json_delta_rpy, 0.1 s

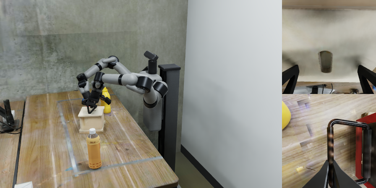R 439 -87 66, -32 27 -91, 29 94 18, 6. L 475 76 139, 31 -10 -95, 28 96 -1, 89. Base. Camera 658 1714 832, -28 -90 -34, -95 30 0

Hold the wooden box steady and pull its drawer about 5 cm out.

{"right": {"position": {"x": -0.4, "y": -3.5, "z": -0.1}, "rotation": {"roll": -0.2, "pitch": 0.0, "yaw": -0.1}, "grip": 0.00}, "left": {"position": {"x": 0.2, "y": -0.4, "z": -0.3}}}
